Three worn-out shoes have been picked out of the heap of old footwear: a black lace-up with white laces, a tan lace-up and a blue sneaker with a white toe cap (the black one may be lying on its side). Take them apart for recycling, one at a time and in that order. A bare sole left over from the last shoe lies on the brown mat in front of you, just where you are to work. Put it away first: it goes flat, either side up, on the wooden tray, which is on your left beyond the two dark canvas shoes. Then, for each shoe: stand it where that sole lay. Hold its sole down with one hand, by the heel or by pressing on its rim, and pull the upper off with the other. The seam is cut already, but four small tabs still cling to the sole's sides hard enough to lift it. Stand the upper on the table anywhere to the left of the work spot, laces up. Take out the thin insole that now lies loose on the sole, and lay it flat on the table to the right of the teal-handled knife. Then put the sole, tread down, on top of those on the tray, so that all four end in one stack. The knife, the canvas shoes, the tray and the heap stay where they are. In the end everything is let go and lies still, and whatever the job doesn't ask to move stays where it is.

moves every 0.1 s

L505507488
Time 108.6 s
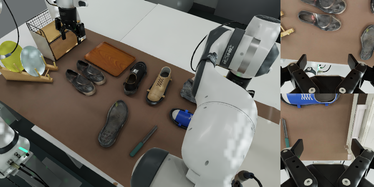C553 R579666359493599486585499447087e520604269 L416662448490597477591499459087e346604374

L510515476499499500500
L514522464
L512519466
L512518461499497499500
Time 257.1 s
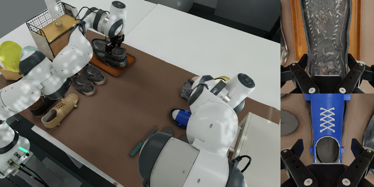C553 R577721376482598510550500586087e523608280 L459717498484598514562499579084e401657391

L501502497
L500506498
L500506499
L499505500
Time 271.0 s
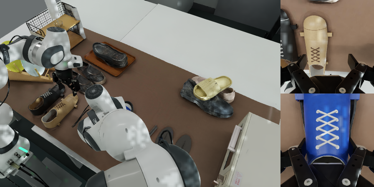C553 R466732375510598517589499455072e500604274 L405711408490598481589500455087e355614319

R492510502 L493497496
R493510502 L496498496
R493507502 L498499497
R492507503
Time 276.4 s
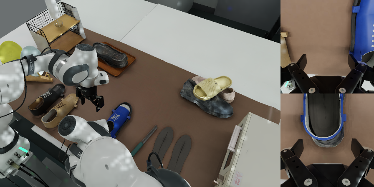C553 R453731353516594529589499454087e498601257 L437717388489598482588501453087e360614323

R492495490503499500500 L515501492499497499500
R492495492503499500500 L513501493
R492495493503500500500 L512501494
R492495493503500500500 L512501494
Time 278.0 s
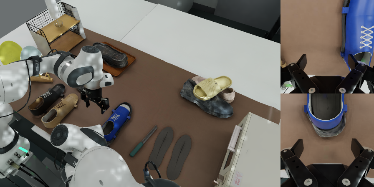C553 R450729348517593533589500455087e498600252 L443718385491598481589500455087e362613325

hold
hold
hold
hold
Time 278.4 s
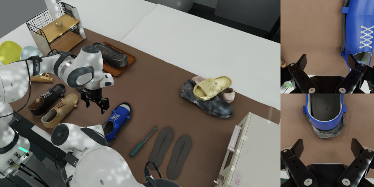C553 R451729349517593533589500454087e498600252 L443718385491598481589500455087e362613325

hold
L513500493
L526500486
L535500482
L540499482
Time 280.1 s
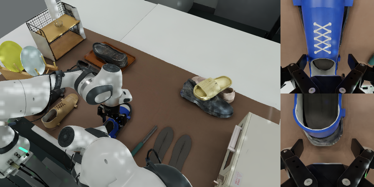C553 R455737351519592534590498456087e497601260 L464729370492597479590498456087e374620326

R495511511500501503500 L496520509503501501500
R495512510499501503500 L496519510502502501500
R495512510499501503500 L496518510502502501500
R494511510499501503500 L496517510502502501500
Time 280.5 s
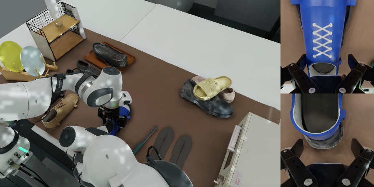C553 R455738352519592534590498456087e497601262 L464732369492597479590499457087e375620326

R494510509499501504500 L497515510502502501500
R493508508499501504500 L497512510502502501500
R493507508499501503500 L497510510502502501500
R494506507500501503500 L497509511502502501500
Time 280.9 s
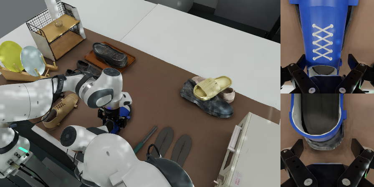C553 R455739353519592534590498456087e497602263 L463734369491597479590499457087e375621325

R494506507 L497508510502502500500
R494506506 L497508510502502500500
R496505504 L497508509502502501500
R496503502 L498506507
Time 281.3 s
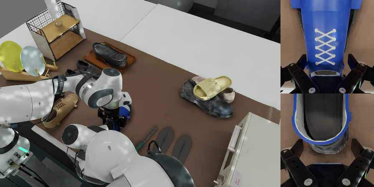C553 R454740354517593534589500455087e497602266 L463735371491598480590499456087e376622325

R497501500 L499503504
R498499499
R500498498 L501498498
R502497499 L502496497
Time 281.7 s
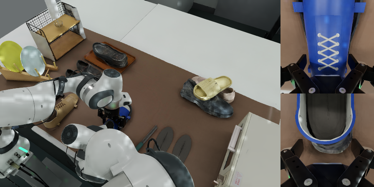C553 R453741354516593533589501455087e497603267 L462737373490598482590501455087e377624323

R503497499 L502496497
R503497499 L501496497
R503497499 L500497498
R502497499 L499498498
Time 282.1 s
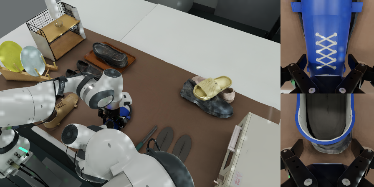C553 R453741354516593533589501455087e497603267 L463736372490598482589500455087e377624323

R502497499 L499498499
R502497499 L499498499
R502498499
R502498498
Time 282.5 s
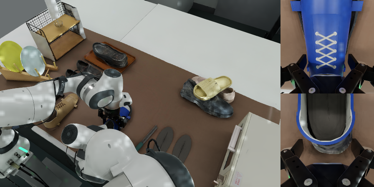C553 R453741355516593534589501455087e497603267 L463736372490598482589500455087e377624323

R502499498
R503500497
R502501497
R502501498
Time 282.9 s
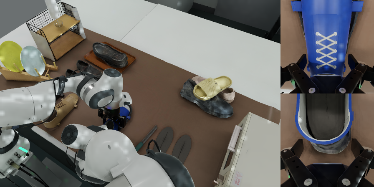C553 R454741354516593534589501455087e497602266 L463736372490598481589500455087e377623324

hold
hold
hold
hold
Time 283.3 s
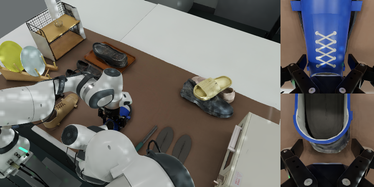C553 R454741354517593534589500455087e497602266 L463736372491598481589500455087e377623324

hold
hold
R500500500500500500460 L499501501501500500460
R500500500500500500460 L499501501501500500460
R499500500500500500460 L499501501501500500460
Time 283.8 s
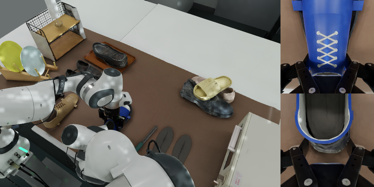C553 R454741354517593534589500455070e497602266 L463735372490598481590500455070e377623324

R499500500500500500460 L500501500501500500460
R499500500500500500460 L500501500501500500460
R499500500500500500460 L500501500501500500460
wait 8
R499501501
R499503501
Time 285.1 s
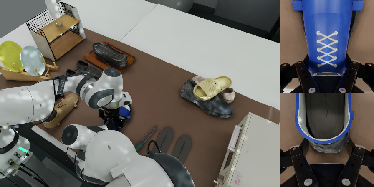C553 R454741354517593534589500455070e497602266 L463735372490598481590500455070e377623324

R499503501
R499503501
R499503501 L500494500
R499503501 L500487500
R499503501 L500480500
R499503501 L500474500
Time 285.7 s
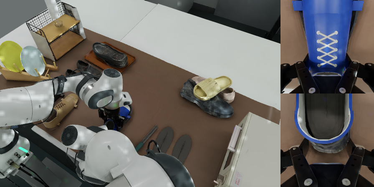C553 R454741354517592534590500456070e497602266 L463735372490598483590501456070e376623323

R499503500 L497461501
R499503500 L495449502
R500503500 L495453501496500499490
R500503500 L484457505495501500490
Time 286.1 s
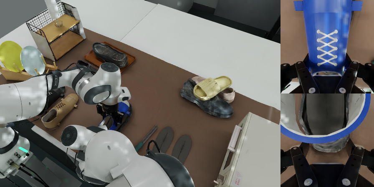C553 R454741354517592535590500456069e497602266 L462726373491599486590502456070e372620322

R500503500 L472465510495501500490
R500503500 L465470513496501501490
R500502500 L462479513496501501490
R500501500 L465487510495502501490
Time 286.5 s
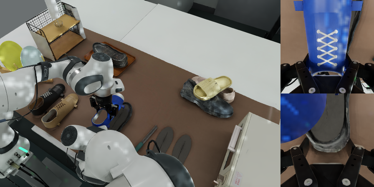C553 R454741354517592535590500456069e497602266 L455717377492599485591501458070e365616324

L469493508495503501490
R500500500 L473495507496504501490
L478495506496504501490
R500499500 L481494505497504501490
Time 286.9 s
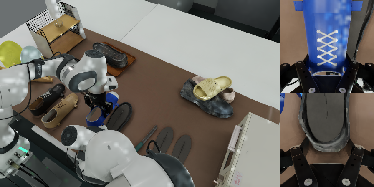C553 R454741354517592534590500456069e497602266 L449716380492598484591501458070e361614324

L484494505497504501490
L485493505497504501490
L485493505497504500490
R500498500 L485493505497504500490
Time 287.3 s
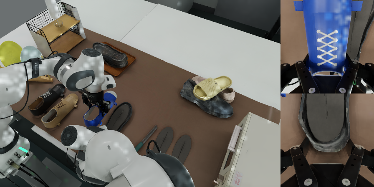C553 R454741354517592534590500456069e497602266 L446716381492598484591500458070e360613323

L486494504497504501490
L489495503497503501490
L492495502498503501490
L493495501498504501490
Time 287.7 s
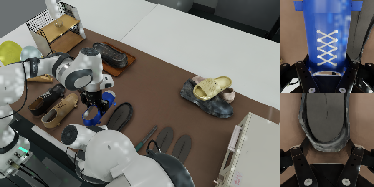C553 R454741354517593534589501454069e497602266 L444716382492598483591500458070e359613323

L494494501498504501490
L494494502498504501490
L495494502498503500490
L497495502
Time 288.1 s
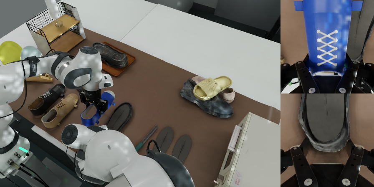C553 R454741354517593533589501454068e497602266 L443715382491598482590500456070e359613324

L499497501
hold
hold
hold
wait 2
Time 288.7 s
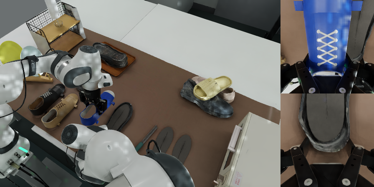C553 R454741354517593533589500455068e497602266 L442714382491598481589500455070e358613324

hold
R500498500500500500514 L487503496
R500497500500500500507 L473506492502500500490
R500496500500500500507 L463508490
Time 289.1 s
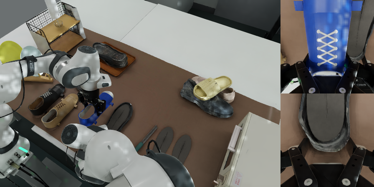C553 R454741354517593533590500455072e497602266 L441714381490598481589500455070e357613323

R500496500 L454512491504500499490
R500496500 L450514493505499498490
R500496500 L452515495505499497490
R498485498 L456522500505498496490
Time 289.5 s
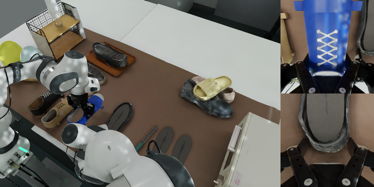C553 R454740354516593533590500456075e497602265 L426717378489598483588502453070e348615314

R497474495 L460528506504498495490
R497469493 L466530510504498495490e484511479
R502470502497500502500 L475538509503498496490
R507475510493500504500 L484544506502498496490
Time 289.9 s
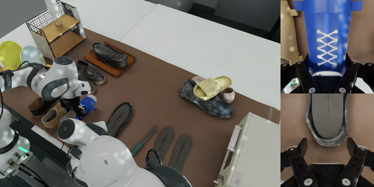C553 R452733353516594531589500455075e497601259 L417724380490599486589502454070e344617309

R510484513492500504500 L491540503501499497490
R513492526489501506500 L496534500
R514500534485501507500 L500527499
R511504533485501507500 L503520499497498497490
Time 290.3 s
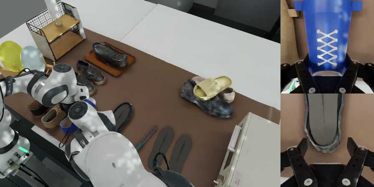C553 R457727357510597521589501455075e499601257 L414732381490599489588503453070e345618308

R510508539484501507500 L503518500497498497490
R509512541483501508500 L503517500497498497490
R509513541483502507500 L503517499497498498490
R507512534488502505500 L503515498497498498490
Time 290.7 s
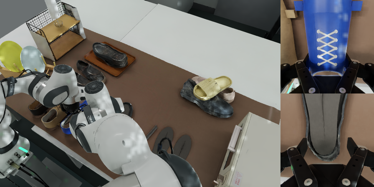C553 R461726367502600505589500455075e500603268 L414735381491599489588503453070e346617310

R503519524493502503500 L503514498498498498490
R499525514496501502500 L503513499498498497490
R499525506 L503512499498498497490
R499523506 L502512499498498497490
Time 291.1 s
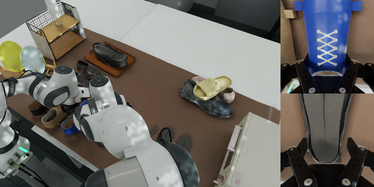C553 R462731370500600500589500455075e499605275 L414735381491599489588503453070e346617310

R499520508 L502511499498498498490
R500517508 L502511498498498498490
R500518508 L502510498498498498490
R501518508 L503510499498498497490
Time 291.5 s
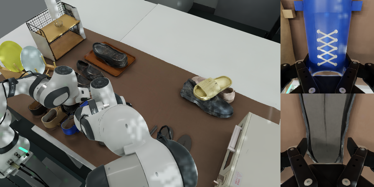C553 R461733370500600499589500455075e499605277 L414736381491599489589503454070e347617310

R501517507 L502509499498499498490
R501516507 L501506499
R502516507 L500503499
R502515507
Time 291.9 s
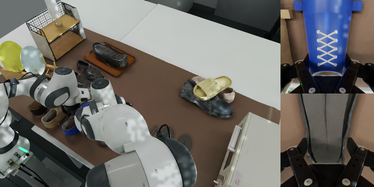C553 R461735370499600499589500455075e499606278 L414738381493599487589500455070e348616312

R502516507
R503515507
R503514507
R503512507
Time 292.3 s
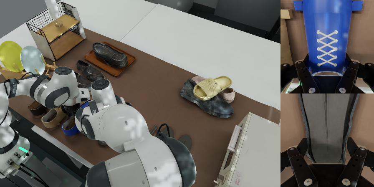C553 R461736370499600499589500455075e499606279 L414738381493599487589500455070e348616312

R503511507
R503511507
R504510506
R504508505
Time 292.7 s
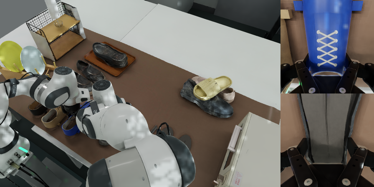C553 R461738371498600499589501454075e499607280 L415738381493599487589500454070e348616312

R503504503
R501500502
R500499502
hold
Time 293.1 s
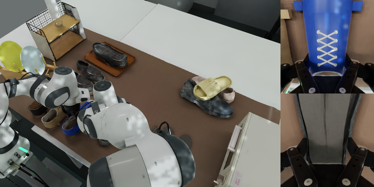C553 R462739371499600499589501454075e499607281 L415738381493599487589500454070e348616312

R499499501
hold
hold
hold
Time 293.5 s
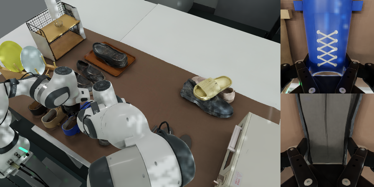C553 R462739372499600500589500454075e499607281 L415738381493599487589500454070e348616312

hold
hold
R500499499500500499460 L500500499500500500517
R500499499500500499460 L500500499500500500517
R500498499500500500460 L500500500500499500517
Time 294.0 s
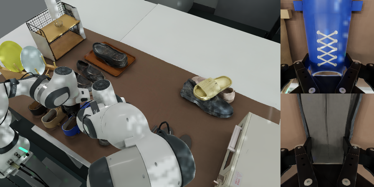C553 R462738372500600500589500454059e499607281 L415738381493599487589500454080e348616312

R502499496499500500460 L500500500500499500513
R502500495499500500460 L500486502
R502499495499500500460 L500473503
R502499495 L501460504
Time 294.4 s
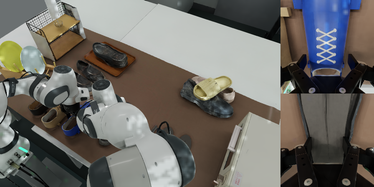C553 R462738373500600500589500454059e499607281 L415736380494599484589498455087e347616312

R502499495 L501451508
R502489495 L499447510504501502500
R501480495 L497447511505501503500
R501473496 L495461510505500504500
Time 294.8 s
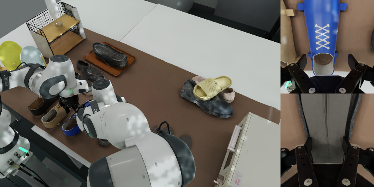C553 R462737372500600500589500454059e499607280 L417723381496598482589495454087e343617309

R501469496 L494475509505500504500
R501470495 L493487508505499504500
R500474494 L492492508504499504500
R499479493 L491493508504499504500
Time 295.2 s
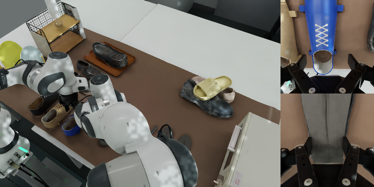C553 R463731373502600500589499454059e500606277 L418720381497599483588495454087e342618308

R498482493 L491493508504499504500
R498483493 L494493506503498504500
R498483493 L497494504502499502500
R497483493 L499497502
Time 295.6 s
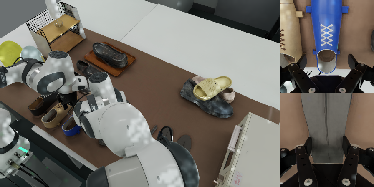C553 R463727373502600501589498454058e500605275 L416718382493599486589499454087e342618307

R497486493 L499499502
R497489493499500503490
R497491493499500503490
R496492493499500503490
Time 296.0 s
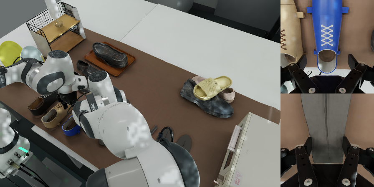C553 R463726373503600501589498454058e500604275 L416718383493599486589500454087e342619307

R496492493499500503490
R496492493499500503490
R497493493499499503490
R499495495
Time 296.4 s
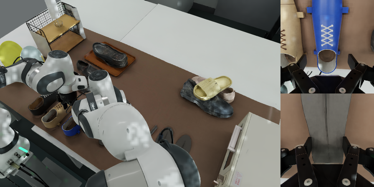C553 R462724372501600500588499453058e500604274 L416718383493599486589500454087e342619307

R500498496
R502501497
R502503497
R502503498
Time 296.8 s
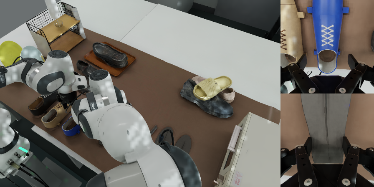C553 R462723371500600500589500454058e500604273 L415718383493599486589500455087e342619307

R501502500
hold
hold
R499500502
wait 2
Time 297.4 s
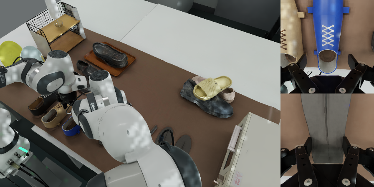C553 R462724371500600500589500454058e500604273 L415718383493599486589500455087e342619307

hold
hold
hold
R515501499500497500490
R530502498500494500490
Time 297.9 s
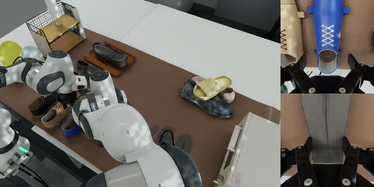C553 R463724371500600500590500456058e500604272 L415718383493599486589500455087e342619307

R544503497500492500490
R537502497500494500490
R538502496500493500490
R537502495500492500490
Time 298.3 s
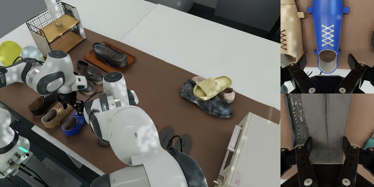C553 R476725371500600499593500463058e502603270 L415718383493599486589500454087e342619307

R541502495500491500490
R533501496501493500490
R535501496501493500490
R537502495500492500490
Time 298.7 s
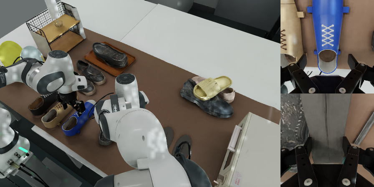C553 R487726370500600500596500470058e504602268 L415718383493599486589500454087e342618307

R542502495500490500490
R533502496500493500490
R535502497500493500490
R536502497500492500490
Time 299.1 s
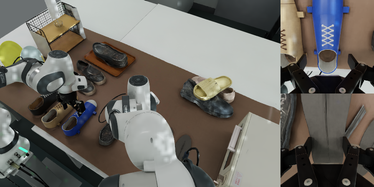C553 R499727368500600500598500478058e506602266 L415718383493599486589500454087e342618307

R542502496500490500490
R534501497500492500490
R536501497500492500490
R537502497500492500490
